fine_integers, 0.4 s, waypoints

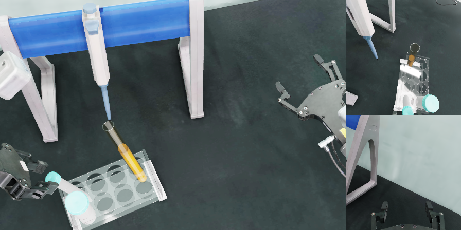R 586 -213 130, 94 33 -7, 33 -88 33, 70. L 491 225 138, -2 -55 -84, -89 -38 26, 36. Camera 275 66 775, 40 -8 -91, -19 -98 0
58584,-21303,12957,21747,7541,21367,6980,49053,22466,13756,22258,-13630,3885,3647

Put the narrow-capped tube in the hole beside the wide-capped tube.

58584,-21303,12957,21747,7541,21367,6980,48897,21591,12555,22216,-13670,3838,3608
